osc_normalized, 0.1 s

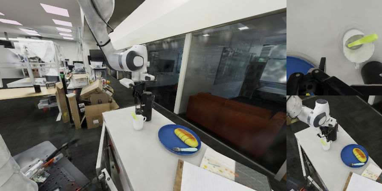R 539 -62 173, -2 -1 -100, 53 85 -2, 88. Camera 57 -365 446, 82 47 -32, 51 -86 4

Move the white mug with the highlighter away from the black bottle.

[0.005, 0.002, -0.018, 0.001, -0.002, -0.006, -1.00]
